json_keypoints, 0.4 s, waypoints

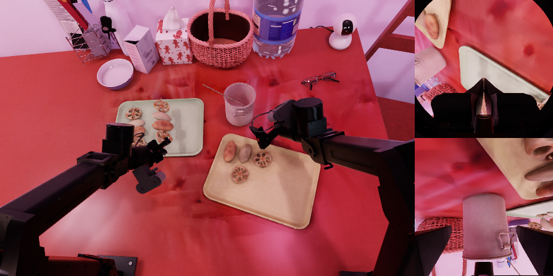R 453 -77 72, 58 62 -53, -70 71 6, 87. L 343 210 74, 51 -39 -77, -22 80 -55, 1. Camera 2 -4 778, 48 11 -87, 7 -99 -9
{"right": {"points": [383.4, -151.5, 135.8, 490.4, -115.0, 69.0, 415.7, -39.2, 75.8]}, "left": {"points": [281.5, 256.5, 165.4, 340.7, 218.5, 67.7, 345.4, 201.4, 79.5]}}

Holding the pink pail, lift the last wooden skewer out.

{"right": {"points": [409.9, -139.0, 114.1, 518.6, -92.7, 56.4, 436.2, -23.2, 57.7]}, "left": {"points": [289.5, 272.9, 129.9, 348.4, 237.1, 31.2, 353.6, 221.2, 42.1]}}
